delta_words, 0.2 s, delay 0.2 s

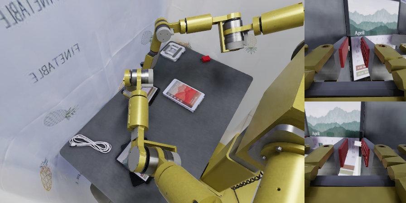R -44 850 690, -24 96 -16, 44 26 86, 24. L -98 850 587, -2 92 39, 49 -34 80, 22. Camera 876, 0 84 54, 100 0 0

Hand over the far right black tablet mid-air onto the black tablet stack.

R left 3 up 4 near 5 tipaway 0 close 1 L right 2 up 5 away 8 tipaway 0 open 1
